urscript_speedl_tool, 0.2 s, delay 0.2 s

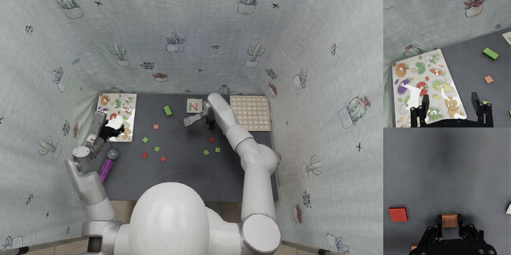R 111 1210 477, -1 100 0, -32 -1 95, 23. L -348 1024 404, 21 58 79, 96 4 -29, 71. Camera 1223, 1 93 36, 100 -1 0

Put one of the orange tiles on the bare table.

speedl(in_tool([0.121, -0.052, -0.041, 0.02, 0.01, -0.56]), a=5) # right
rq_move(212) # right
speedl(in_tool([0.000, 0.000, 0.000, 0.00, 0.00, 0.00]), a=5) # left
rq_move(0) # left
